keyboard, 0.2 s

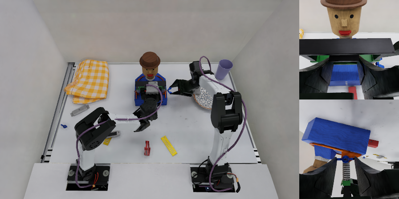R 120 837 583, -50 83 23, 2 28 -96, 39. L -8 756 545, -1 -3 100, 100 0 1, 51. Camera 935, -2 85 53, 100 2 0

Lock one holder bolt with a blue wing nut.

R> a1 w1 x39 L> x41
